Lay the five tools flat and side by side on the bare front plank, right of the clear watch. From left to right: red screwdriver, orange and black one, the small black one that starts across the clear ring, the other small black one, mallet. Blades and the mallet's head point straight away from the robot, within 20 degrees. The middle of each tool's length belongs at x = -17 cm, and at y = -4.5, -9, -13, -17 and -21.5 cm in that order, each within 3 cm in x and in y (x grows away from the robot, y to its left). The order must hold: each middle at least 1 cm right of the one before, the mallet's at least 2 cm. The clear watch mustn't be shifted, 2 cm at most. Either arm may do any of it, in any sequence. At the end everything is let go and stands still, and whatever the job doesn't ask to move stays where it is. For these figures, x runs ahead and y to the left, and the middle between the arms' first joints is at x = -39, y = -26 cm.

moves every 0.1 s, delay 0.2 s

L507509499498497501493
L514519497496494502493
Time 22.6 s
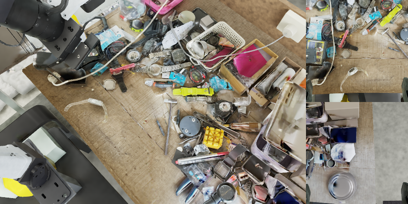C568 R575615221533589531569499428098 L464611329533588534569501428098

L521529496494491503489
L525533498493488504492
L526534501494485504488
L527533502494484503491
L526533501495483503488
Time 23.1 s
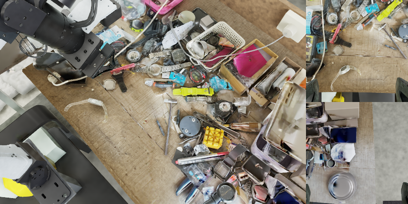C568 R575615221533589531569499428098 L470620326528592528573499431082

L526532501495483503492
L526533500495483503488
L526534500494483503491
L526535499494483504487
L526535499494483504492
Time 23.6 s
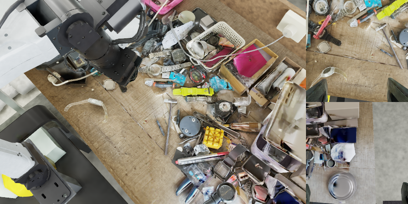C568 R575615221533589531569499428098 L481634325518596523582498443063

L525535498494484504488
L524535497494484504492
L524535497494484504487
L525535496494484504491
L526533496494484504488
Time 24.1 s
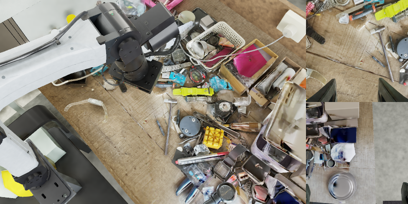C568 R575615221533589531569499428098 L492649324509598515591498458044

L528530497494485504492
L521518498496488502495
L518516497496490501491
L515514495495490501492
L516515494495491502500
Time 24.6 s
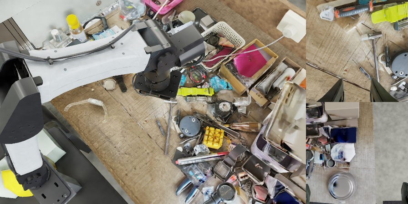C568 R575615221533589531569499428098 L502662323502600509596501472028

L512514494495493503500
L509512493496494503493
L508509494496495502493
L507508495496495502500
L506509495496496502500
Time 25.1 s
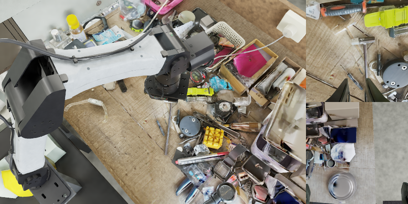C568 R575615221533589531569499428098 L507668323500600506598501481017

L505508494496496502500
L505508494497497502500
L506507494497497502500
L505506495497497502500
L503503495497498502500
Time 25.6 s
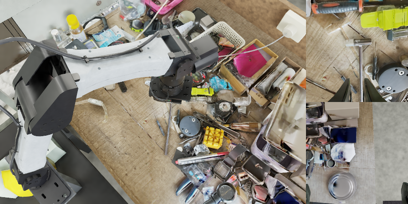C568 R575615221533589531569499428098 L510671323499600503599502484016

L501502496498498502500
L500501496498499502500
L499501495
L499501495498499502500
L498501495498500502500
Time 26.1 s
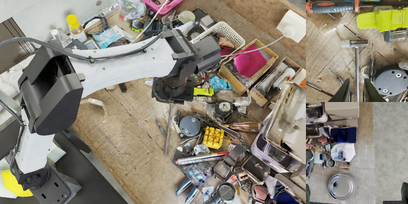C568 R575615221533589531569499428098 L511672323499600503599501486016

L497501496
L497500498
L498500499
hold
hold
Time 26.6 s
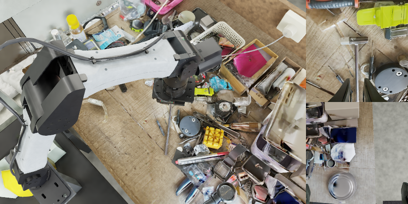C568 R575615221533589531569499428098 L511672322498600501599502486016

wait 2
L500510499
L501520497
L501520497
L501524497
L502522499
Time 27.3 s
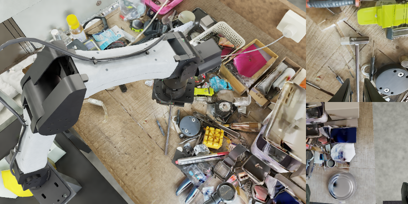C568 R575615221533589531569499428098 L511674321497600501599503486016

L502522500
L502519500
L502516500
L502514500
L501513500
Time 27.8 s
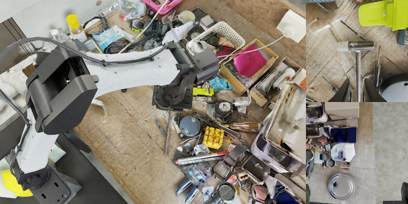C568 R575615221533589531569499428098 L511681321496600500599504486016

L500514500
L500514500
L500514500
L500511499
L499508499
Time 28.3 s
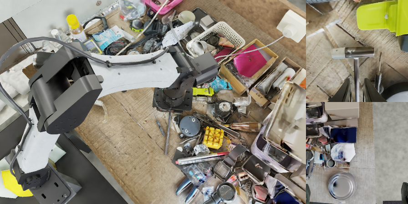C568 R575615221533589531569499428098 L511685321497600501599503486016

L499505499
L499505499
L498505499
L499504499
hold
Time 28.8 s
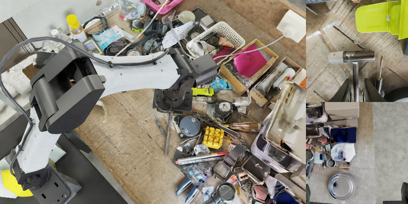C568 R575615221533589531569499428098 L511686321497600501599503486016

hold
hold
hold
hold
L499500500500500501493
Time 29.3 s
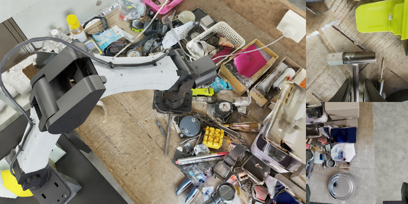C568 R575615221533589531569499428098 L511687321498600501599502486015

L499500500500500500493
L499500500500500500491
L499500500500500500493
L500499500500500500495
L500499500500500500495
hold
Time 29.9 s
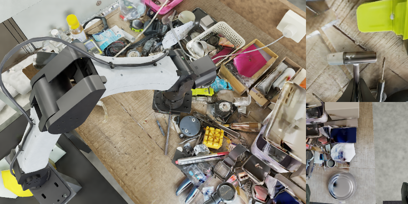C568 R575615221533589531569499428098 L511687320498600501599503486005

L500488500
L500477500
L499467494500503500496
L499458488500505499496
L498461476501510498496
L497464467501514497496
L495474462501516497496
L491484460500517499496
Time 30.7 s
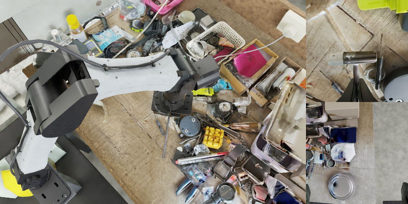C568 R575615221533589531569499428098 L510681316496600500598504482005

L491489461500517499496
L494490463501518498496
L496489463501518496496
L499489464501518495496
L499492466501516495496
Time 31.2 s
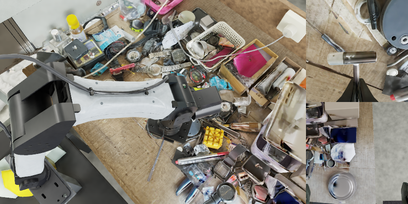C568 R575615221533589531569499428098 L507679298493600500592506461005

L501495470501515495496
L502495480501511495496
L504499487501508495496
L505501492501506494496
L505503492501506494496
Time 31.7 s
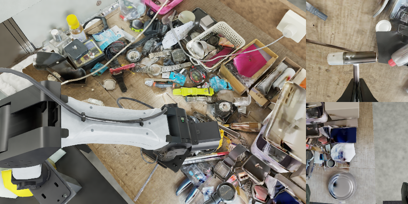C568 R575615221533589531569499428098 L504680285493600501583506444005

L505500494500505495496
L507499497500504494496
L508499500501502495496
L506501501500502495496
L506502501500502496496
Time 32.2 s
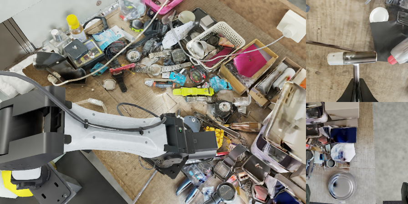C568 R575615221533589531569499428098 L504684282494600501580505441005

L505503501500502496496
L505504501500502497496
L505503501
L505501500
L504500500
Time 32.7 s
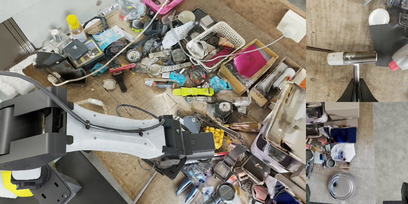C568 R575615221533589531569499428098 L504686282497600502580504440005

L502500500
hold
L502500501
hold
hold
hold
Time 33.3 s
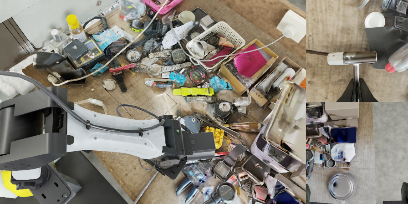C568 R575615221533589531569499428098 L505686282498600502580503440005

L500500500500500500514
L500500500500499500511
L500500500500499500508
hold
hold
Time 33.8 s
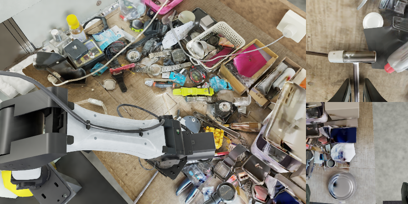C568 R575615221533589531569499428098 L505686282498600502579503439016

hold
L500489500
L500478500
L500470506500493500500
L502463511500487499500
L500467516500480498500
L498473521501475499500
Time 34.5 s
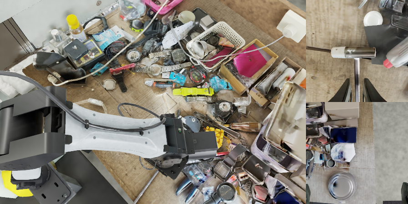C568 R575615221533589531569499428098 L505684282497600502580504440015

L496480523501473499500
L497484522501472499500
L499485522501472499500
L500486523501471498500
L501487523501471498500
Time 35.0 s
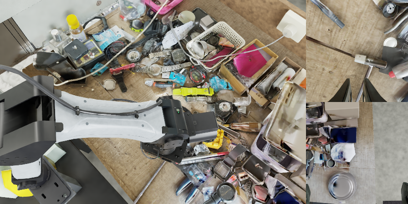C568 R575615221533589531569499428098 L505679289496600501594504465015

L500490523501471499500
L500491522501472499500
L500493522501472499500
L499495515501479500500
L499496514500481500500
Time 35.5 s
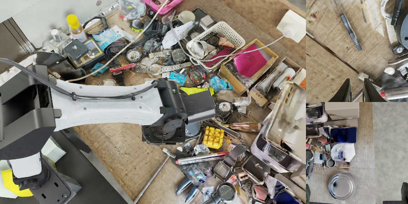C568 R575615221533589531569499428098 L505677298497600500600503498015

L500497513500483501500
L499497514500483501500
L499497512500486501500
L498497510500487501500
L499496510500487501500
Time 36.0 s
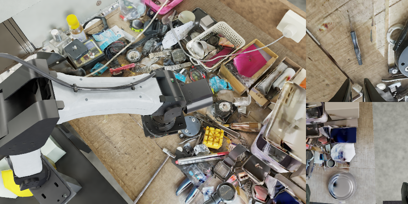C568 R575615221533589531569499428098 L505677303498600500598502520015

L499496511500486501500
L498497511500487501500
L498497508500490501500
L498497505500494501500
L499496503500496501500
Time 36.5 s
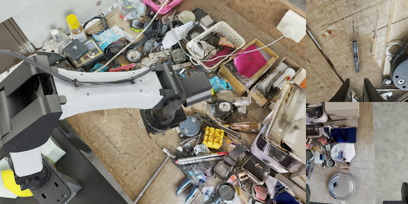C568 R575615221533589531569499428098 L505677306498600500594502533015

L499496503500497501500
L499496503
L498496503
L498497503
L498499502
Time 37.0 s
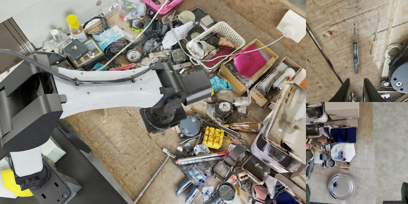C568 R575615221533589531569499428098 L505676307498600500593502536015

hold
hold
hold
hold
hold
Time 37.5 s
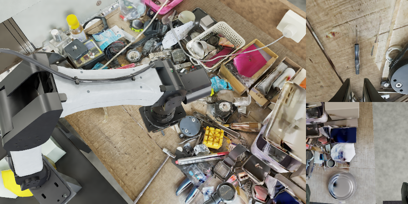C568 R575615221533589531569499428098 L504676307497600499593503538015

L500507501
L499515502
L499521502
L498523502
L499521501
L501515501
L501513501
L501512500
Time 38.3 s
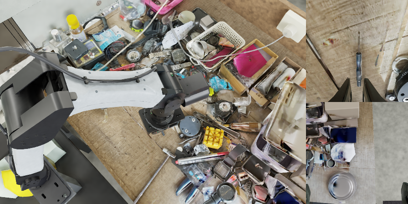C568 R575615221533589531569499428098 L504682308496600499592505538015

L500514500
L499514500
L498514500
L499510500
L499508500
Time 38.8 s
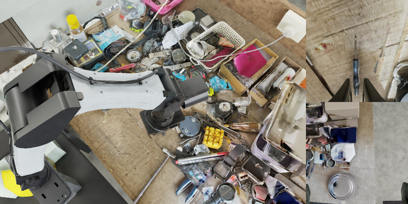C568 R575615221533589531569499428098 L504685308496600499592504538015

L499506500
L498505499
L497505499
L497505499
L498504499
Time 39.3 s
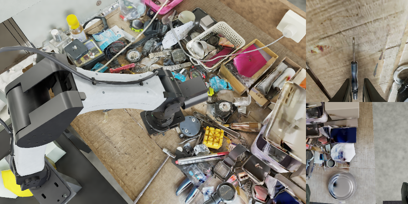C568 R575615221533589531569499428098 L504686308497600499592503538015

hold
hold
hold
L500501500501500499495
L500501500501500499495
L499501500501500500494
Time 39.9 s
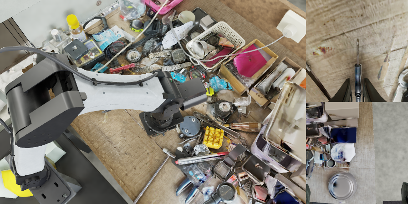C568 R575615221533589531569499428098 L504687308497600499592503538014

L498500500500500501495
L498500499500500501495
L498500499500500501495
L498500499500500501495
L498500500500500501495
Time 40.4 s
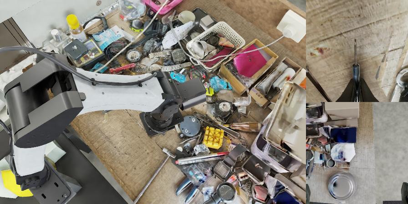C568 R575615221533589531569499428098 L504687308498600500592502538006

L498489499500500501506
L498477500
L497468495500506501500
L498459491500511499500
L499460485501519497500
L498464481501524496500
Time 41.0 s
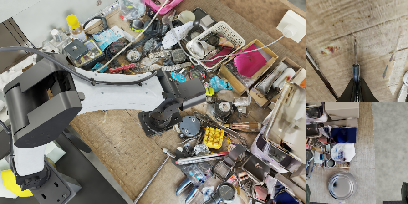C568 R575615221533589531569499428098 L502686307494600499593506537006

L496474477500527497500
L492483477500528499500
L491488477499528499500
L493488477500529498500
L495487477500529497500
